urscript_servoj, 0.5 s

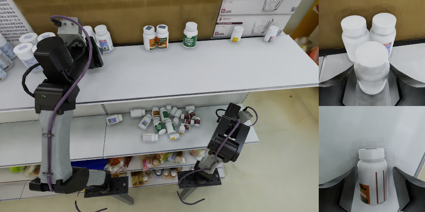R joints -36 91 39 -1 21 25, 245 -467 28, 24 -61 -75, -93 -37 0, 62. L joints -10 78 118 -42 -1 -1, 355 169 546, 99 -16 -4, -16 -99 1, 49. Camera -162 -29 911, 57 -4 -82, -8 -100 -1
servoj([-0.6359, 1.5917, 0.6788, -0.0236, 0.3647, 0.4398]) # right
rq_move(73) # right
servoj([-0.1741, 1.3688, 2.0522, -0.7259, -0.0105, -0.0117]) # left
rq_move(112) # left

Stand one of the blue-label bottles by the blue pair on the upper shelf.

servoj([-0.6636, 1.5978, 0.7377, -0.1262, 0.3263, 0.4429]) # right
rq_move(72) # right
servoj([-0.1811, 1.3655, 2.0473, -0.6914, -0.0018, -0.0046]) # left
rq_move(235) # left
